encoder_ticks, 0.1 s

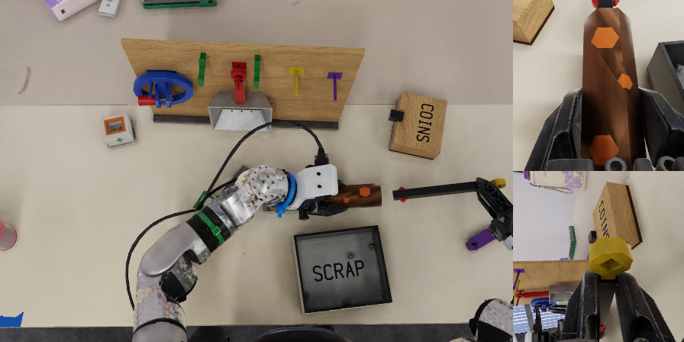R joints -35 -63 -9 73 67 67 57, 312 -341 88, 87 43 -25, -17 -23 -96, 12. L joints -60 17 -54 26 -29 18 -41, 302 -112 54, 3 -86 -52, -100 -3 -1, 38. Camera 72 33 959, 29 0 -96, 0 -100 0
1653,1330,1946,2874,2813,2806,2692,12,1367,2245,1429,2345,1720,2248,1584,38

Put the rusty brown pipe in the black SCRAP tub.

1653,1330,1946,2873,2813,2806,2691,0,1366,2301,1455,2118,1655,2426,1661,0
